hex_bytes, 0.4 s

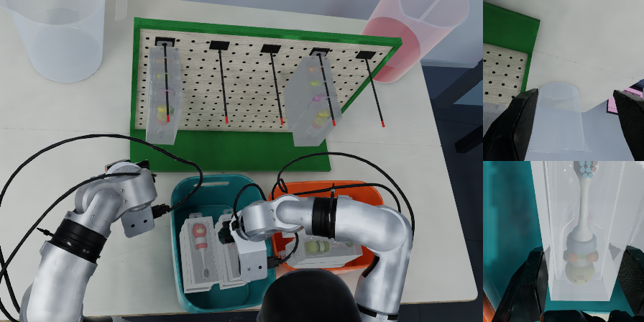R 192 864 238, 1 100 10, -98 3 -20, 48. L -40 764 298, -20 88 42, -90 -1 -43, 61. Camera 978, 21 89 41, 97 -23 0

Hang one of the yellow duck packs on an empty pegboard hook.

70A6B440D71664A78BE92800800800800800800470
